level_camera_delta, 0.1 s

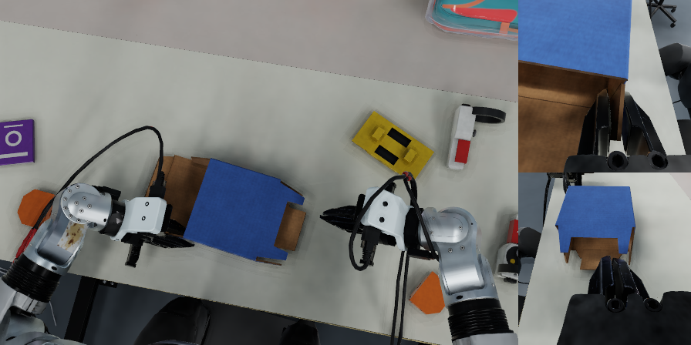R 99 797 140, -84 50 21, 26 2 97, 1. L -107 866 117, 83 53 -18, -16 -9 -98, 8. Camera 899, 0 97 25, 100 0 0

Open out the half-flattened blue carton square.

R487506504500496499499 L494500505506500500496
